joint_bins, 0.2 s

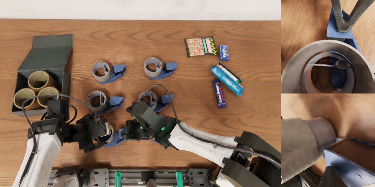R joints 54 96 42 3 -28 59, 162 97 64, -5 70 -71, 4 -71 -71, 0. L joints 9 65 31 -54 37 85, 166 175 86, 13 -59 -80, -97 -24 2, 80. Camera 77 38 777, 33 -1 -94, -1 -100 1

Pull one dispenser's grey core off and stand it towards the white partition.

128 129 129 128 127 127 0 125 130 146 114 127 126 169
